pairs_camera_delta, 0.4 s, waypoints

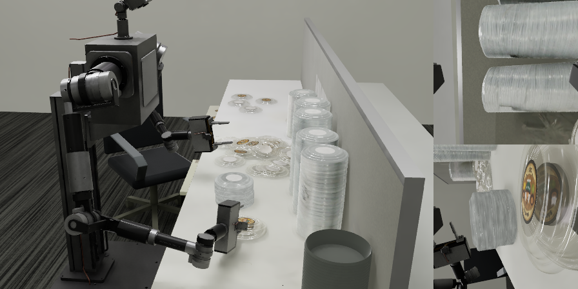R 78 253 1689, 38 -6 92, -9 99 11, 82. L 47 -49 2088, 92 -4 -39, 16 95 28, 80. Camera 894, 0 -94 -34

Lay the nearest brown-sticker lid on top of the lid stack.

R: position x=-13 y=+14 z=-28 rotation rx=-0.7 ry=-0.2 rz=+0.4 grip=+1 | L: position x=-1 y=-2 z=-3 rotation rx=-0.3 ry=+0.2 rz=-0.3 grip=+2
